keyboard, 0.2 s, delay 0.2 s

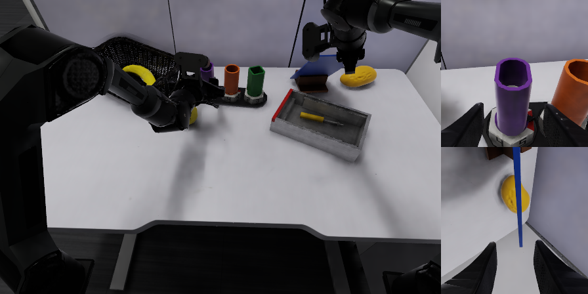R 309 339 571, 45 71 54, 3 -61 79, 31. L -50 440 600, 19 32 93, 98 1 -20, 50. Camera 536, -1 77 63, 100 1 0

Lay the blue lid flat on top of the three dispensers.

R> d2 f1 w2 l1
